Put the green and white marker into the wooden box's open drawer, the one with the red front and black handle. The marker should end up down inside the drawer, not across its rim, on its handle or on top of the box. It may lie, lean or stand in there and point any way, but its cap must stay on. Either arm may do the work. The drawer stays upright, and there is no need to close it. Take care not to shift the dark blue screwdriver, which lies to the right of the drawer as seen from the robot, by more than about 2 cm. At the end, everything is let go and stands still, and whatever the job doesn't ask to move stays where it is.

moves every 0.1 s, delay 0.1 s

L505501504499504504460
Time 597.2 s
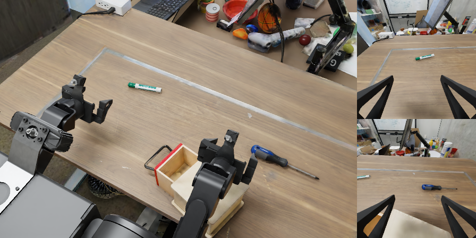C553 R539705382542541581589499454099e497726280 L439715437544538582588502452099e374726341

R502499499 L511503507499508509460
R502499499 L516501514500510512460
R502500499 L519502516499512514471
R502500499 L520504516499513515486
L519505516499513515500
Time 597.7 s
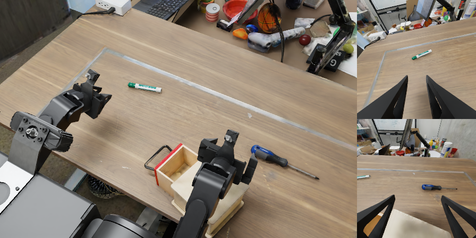C553 R539705382542541581589499454099e497726280 L445717442547549574578516440036e373724353

L519506516498513514500
L520506515498513514500
L518507516498512515500
L519507515498513515500
L518508516498513515500
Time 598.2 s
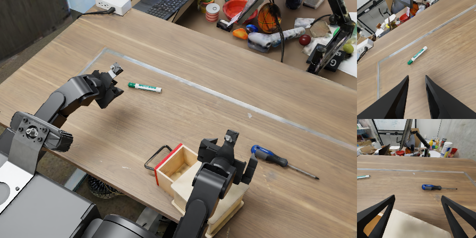C553 R539705382542541581589499454099e497726280 L455720449547563561556531424034e375717374

L517509516497512515500
L516510516497512515500
L516510516497512514500
L514511516497512515500
L513512516497511515500
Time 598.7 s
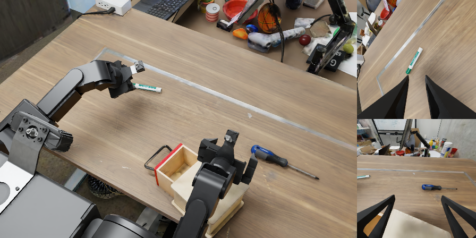C553 R539705382542541581589499454099e497726280 L465723456541577548528540413034e381706391

L514513516497511515500
L514514515497512515500
L508510510498507510500
L509510507498505508500
L510513504498508510500
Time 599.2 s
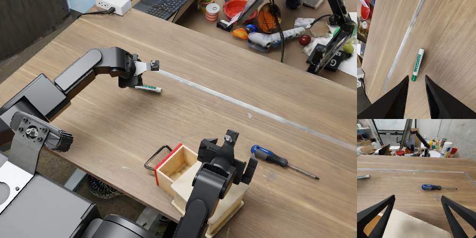C553 R539705382542541581589499454099e497726280 L470727463530587540504540409034e390694404

L511512506497508510500
L508504505499504505500
L503506504500503505500
L502510501499505505500
L504509502498505506500
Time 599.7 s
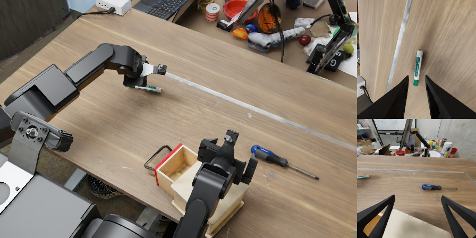C553 R539705382542541581589499454099e497726280 L472732466524591535491538408034e396688409

L505504504499504505500
L506505503500504505500
L504508501499505505500
L503507499499504504500
L502502500
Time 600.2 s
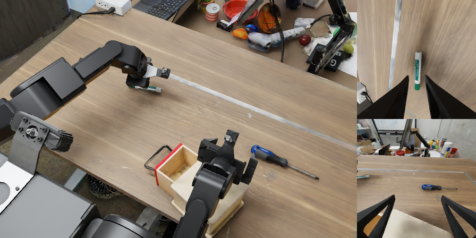C553 R539705382542541581589499454099e497726280 L474735467519593532482536408034e400684412

L502500499
L503499499
L503499499
L503499498
L503500498
L502500499
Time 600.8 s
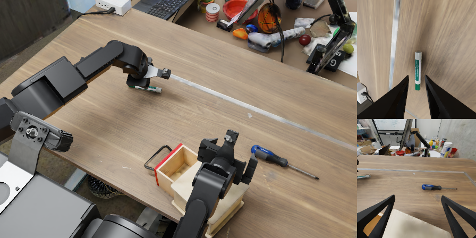C553 R539705382542541581589499454099e497726280 L474735467518593532481535408034e402683412

hold
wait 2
L510505499
L518510498
L520511495
L512512498
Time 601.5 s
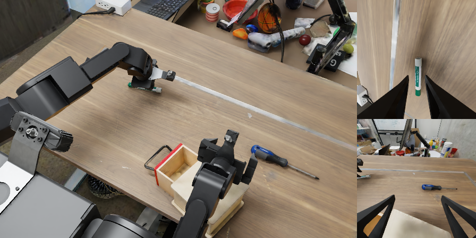C553 R539705382542541581589499454099e497726280 L479737467518593533480536409034e405682412

L502513504
L498513505
L500511503
L502507501
L501505501
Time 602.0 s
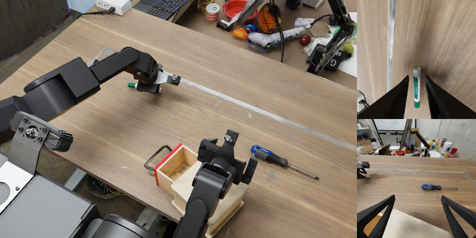C553 R539705382542541581589499454099e497726280 L482742467518593532479535409034e411680412

L499505503
L499506503
L499506502
L500505502
L500504502
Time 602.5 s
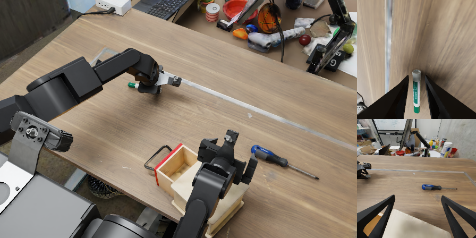C553 R539705382542541581589499454099e497726280 L482744468518593532479535409034e413679412

L499503501
L498503500
L498503500
L498503500
L498503500
L498503499
L498503499
L498503499
L499502499
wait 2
L499503501499499500495
L500504502500499500495
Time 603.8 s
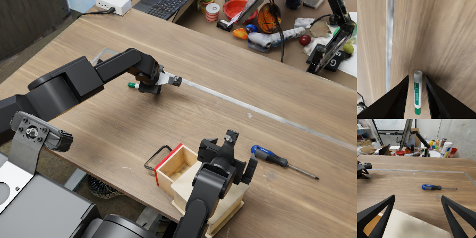C553 R539705382542541581589499454099e497726280 L483744469518593532480536409033e414678412

L498507501500499500493
L499506500499500500493
L498505500499500501493
L497505500499500501493
L498502499500500500493
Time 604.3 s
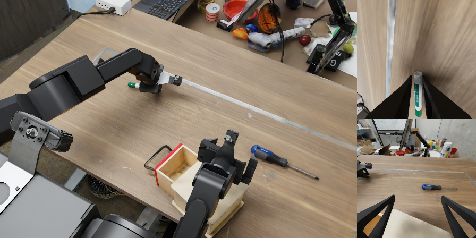C553 R539705382542541581589499454099e497726280 L483745470519593532481536409020e415677412

L497502498500499501493
L500502497499500500493
L502502496499501499495e502501499
L501502497499500499495
L500502498499500499507
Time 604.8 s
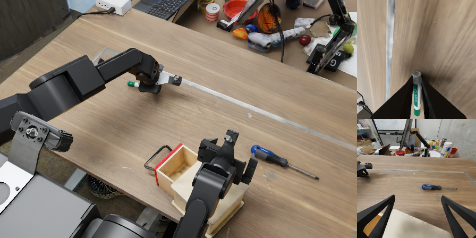C553 R539705382542541581589499454099e497726280 L482745470517593533481536409016e415677412

L500502497
L500502497
L501502497
L501502498
L500502498
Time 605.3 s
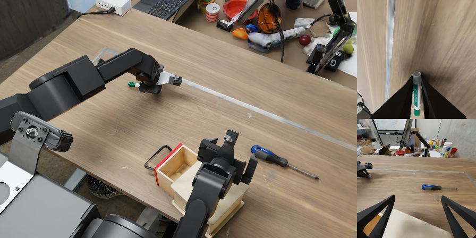C553 R539705382542541581589499454099e497726280 L483745470518593533481536409016e414678412

L499502499
L499502499
L499502499
L499502499
L499487494500500500504
L499472489
L506456484501500494500
L512443482502498490500
L520443474503498489500
L523449467503498489500
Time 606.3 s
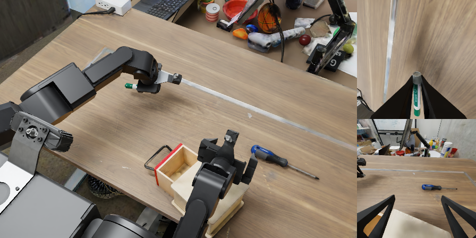C553 R539705382542541581589499454099e497726280 L483733459519594529485532406016e407687408

L523456464502498489500
L529457459501500488500
L528462463501500490500
L523467469502499491500
L519471473501498492500e506503495
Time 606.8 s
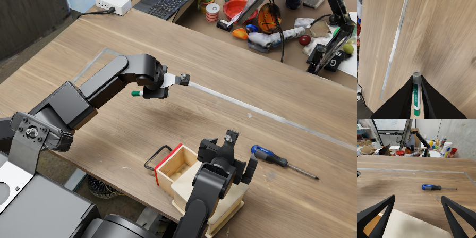C553 R539705382542541581589499454099e497726280 L492718440529591530493533406016e408698400

L517474472501498493500e504501498
L517475472503500495500
L517477471502500494500
L520479468501500494500
L519478469502500495500e503483515
